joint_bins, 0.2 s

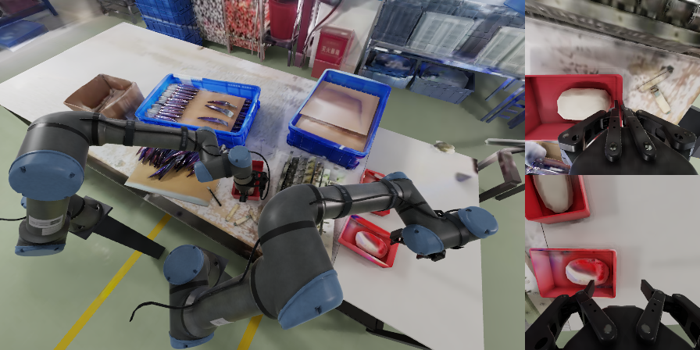R joints -143 -132 -65 -73 90 -44, 350 -992 94, 0 0 -100, -17 -99 0, 88. L joints -141 -131 -77 -62 90 22, 352 -340 35, 0 0 -100, -96 -29 0, 5. Camera -1 -569 882, 49 20 -85, 38 -93 0

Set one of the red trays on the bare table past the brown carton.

128 128 128 128 128 128 255 128 130 129 125 128 128 0
